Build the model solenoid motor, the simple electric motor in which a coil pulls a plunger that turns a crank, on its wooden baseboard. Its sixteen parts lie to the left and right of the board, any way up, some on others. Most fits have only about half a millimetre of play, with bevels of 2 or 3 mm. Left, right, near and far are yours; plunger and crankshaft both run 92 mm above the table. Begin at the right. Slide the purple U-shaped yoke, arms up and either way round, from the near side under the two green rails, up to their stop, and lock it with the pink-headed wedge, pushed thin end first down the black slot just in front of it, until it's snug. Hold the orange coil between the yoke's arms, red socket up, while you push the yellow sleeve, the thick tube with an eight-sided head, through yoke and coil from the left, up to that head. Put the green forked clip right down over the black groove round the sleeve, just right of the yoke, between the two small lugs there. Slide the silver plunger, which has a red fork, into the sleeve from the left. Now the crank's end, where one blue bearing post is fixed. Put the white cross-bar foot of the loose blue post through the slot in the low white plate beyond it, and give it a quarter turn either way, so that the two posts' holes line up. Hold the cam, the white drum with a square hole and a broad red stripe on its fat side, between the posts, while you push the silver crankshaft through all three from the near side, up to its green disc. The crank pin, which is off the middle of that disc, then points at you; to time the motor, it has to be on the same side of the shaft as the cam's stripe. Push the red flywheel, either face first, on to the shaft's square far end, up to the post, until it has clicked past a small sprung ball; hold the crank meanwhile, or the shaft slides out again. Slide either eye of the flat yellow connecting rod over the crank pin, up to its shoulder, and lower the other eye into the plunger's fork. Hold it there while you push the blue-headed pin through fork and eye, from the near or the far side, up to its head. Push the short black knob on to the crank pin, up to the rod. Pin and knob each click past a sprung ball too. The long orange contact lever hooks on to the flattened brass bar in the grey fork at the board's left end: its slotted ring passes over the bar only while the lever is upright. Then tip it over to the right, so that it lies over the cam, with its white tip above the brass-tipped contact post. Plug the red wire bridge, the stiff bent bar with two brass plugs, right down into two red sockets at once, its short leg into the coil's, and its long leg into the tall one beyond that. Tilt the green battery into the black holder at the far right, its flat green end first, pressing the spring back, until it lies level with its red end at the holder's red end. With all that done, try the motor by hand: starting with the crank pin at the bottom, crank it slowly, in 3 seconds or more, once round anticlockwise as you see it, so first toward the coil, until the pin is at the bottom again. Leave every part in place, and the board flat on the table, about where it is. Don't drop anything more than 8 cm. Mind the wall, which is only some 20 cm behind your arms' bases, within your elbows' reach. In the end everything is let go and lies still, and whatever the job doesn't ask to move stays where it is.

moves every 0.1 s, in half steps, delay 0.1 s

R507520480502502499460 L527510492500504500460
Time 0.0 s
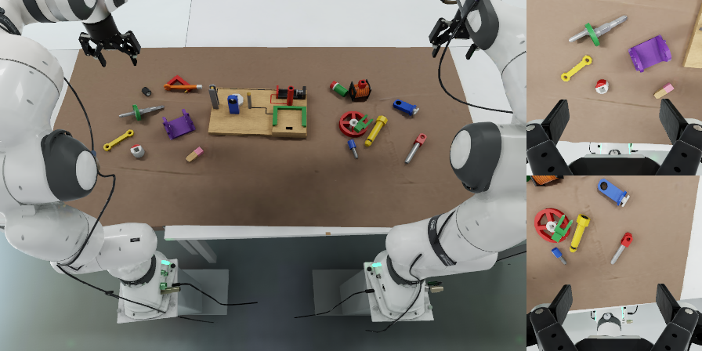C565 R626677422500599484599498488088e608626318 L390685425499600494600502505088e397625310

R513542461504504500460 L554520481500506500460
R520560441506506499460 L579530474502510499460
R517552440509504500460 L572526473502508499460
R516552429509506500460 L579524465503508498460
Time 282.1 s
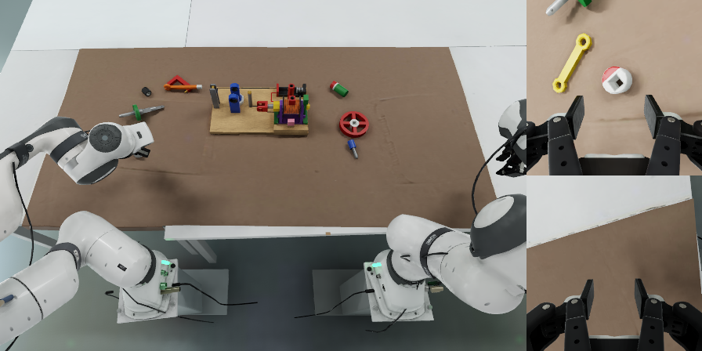C565 R677729364502600500471501404047e605626275 L384740387477588542589536473063e354646257

L501502511490550524500e463520512
L501502511490550524500e463520512
L501502511492550523500
L502500512493550524500
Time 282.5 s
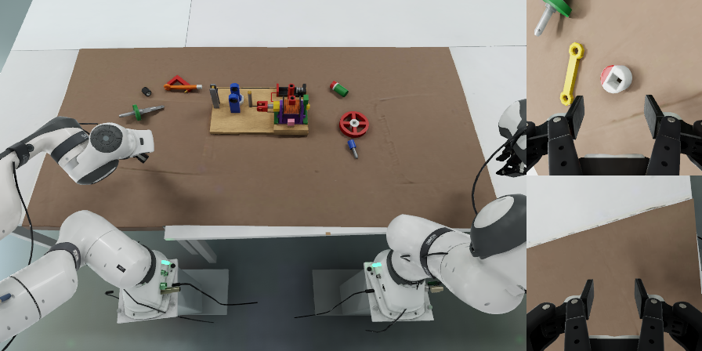C565 R677729364502600500471501404047e605626275 L384741387477588541577543452063e352647257

L502500512493550524500
L501502511493548524500
L503504510491548525500
L503504510491550525500
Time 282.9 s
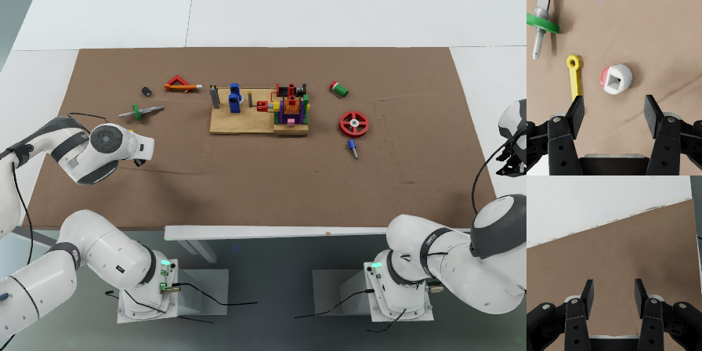C565 R677729364502600500471501404047e605626275 L384741387476588541554547430063e350648258

L503504510491550525500
L501504511493550524500
L501504511492550523500
L503504510492550523500
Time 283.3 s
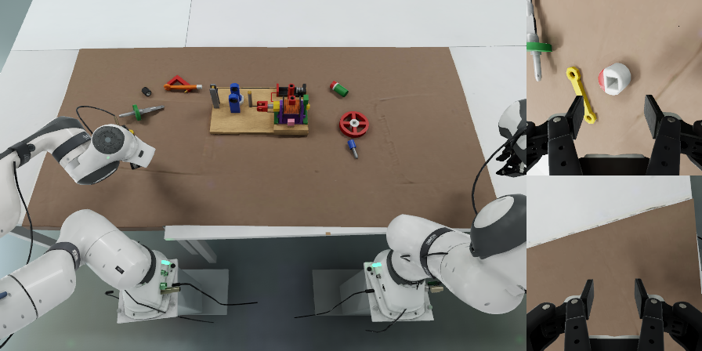C565 R677729364502600500471501404047e605626275 L384742387476588541529547417063e349649259

L503504510490550524500
L504504511491550525500
L504504511491550525500
L502504512493548524500
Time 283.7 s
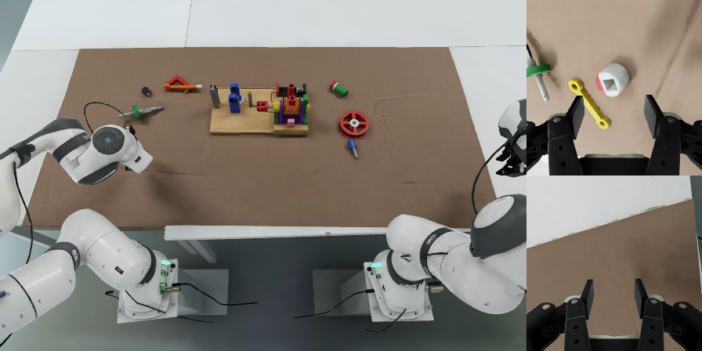C565 R677729364502600500471501404047e605626275 L384743387476588541502543410063e348649259

L502504512493548524500
L501506511493548524500
L501506511491550525500
L501506511490550524500
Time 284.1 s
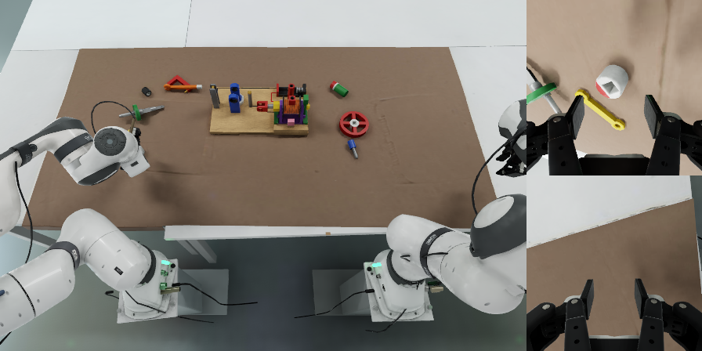C565 R677729364502600500471501404047e605626275 L384744387475588541474535410063e347650260

L501504513490550524500
L501504513490550524500
L501504513493550524500
L500502516493548524500
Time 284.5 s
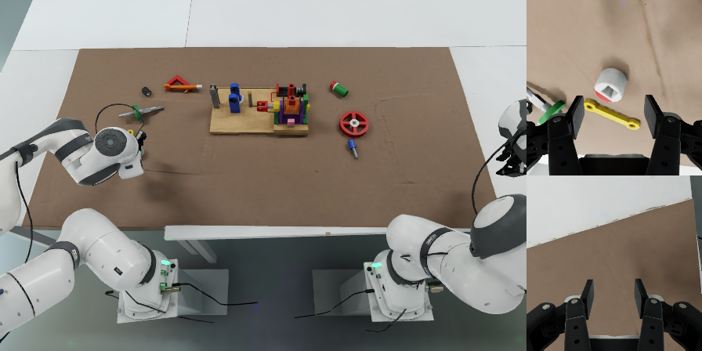C565 R677729364502600500471501404047e605626275 L384745387476588541449524418063e346650261

L500504516493548524500
L501504513491548525500
L501504513491550525500
L498512517492546523500
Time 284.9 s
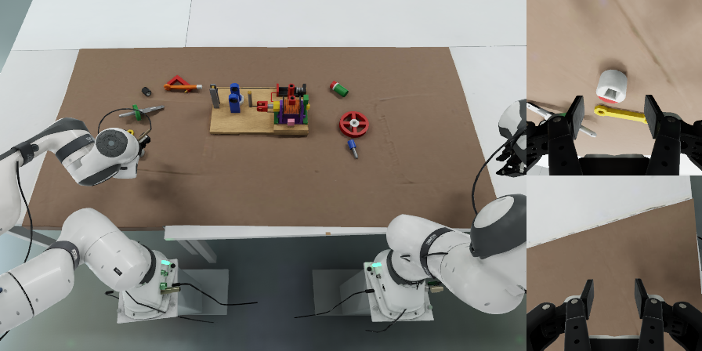C565 R677729364502600500471501404047e605626275 L384746387475588542428512432063e345650261

L496516521495538519500
L496518521497528515500
L497518523499518510500
L496518525501510506500
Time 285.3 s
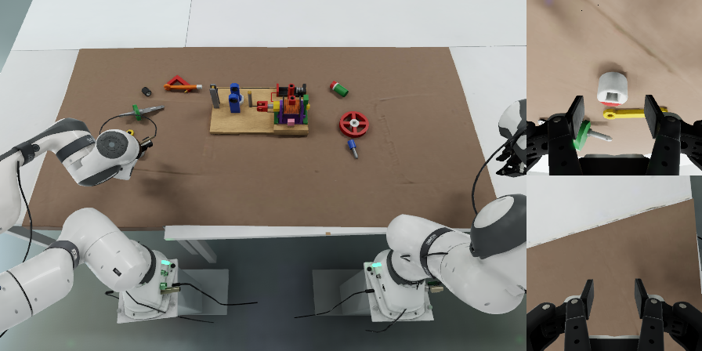C565 R677729364502600500471501404047e605626275 L383747387475587542416503446063e344651262

L494520526502506503500
L493522529502504503500
L491522530
L491516528
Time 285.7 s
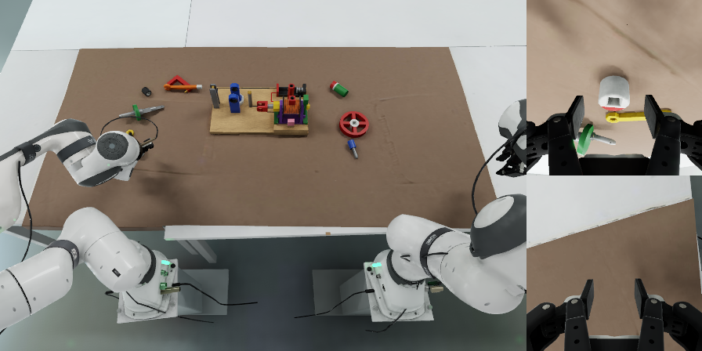C565 R677729364502600500471501404047e605626275 L384749388477587542415502448063e343651264

L491512528
L489508529503500505500
L489506529503500505500
L489506529503500505500
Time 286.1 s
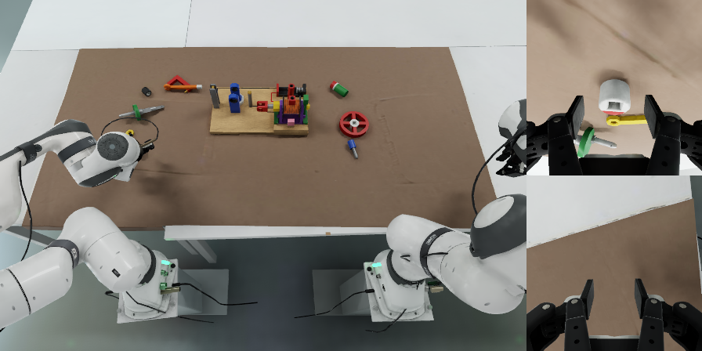C565 R677729364502600500471501404047e605626275 L384750388477588542414502449063e342651265

L489506529503500505500
L490508524
L493512516
L494512506
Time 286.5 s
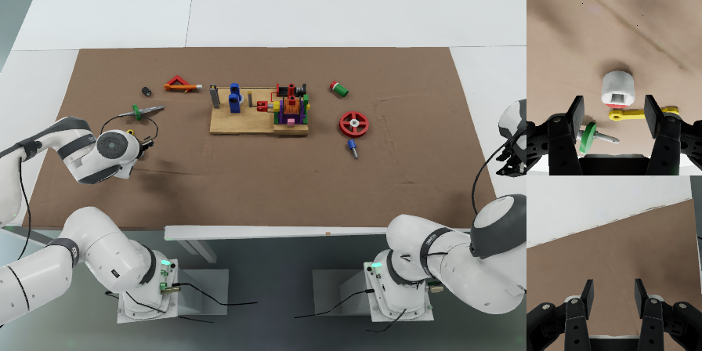C565 R677729364502600500471501404047e605626275 L383750391477587544414503449063e343649267

L496510500
L495506496
L497500495
L500496496
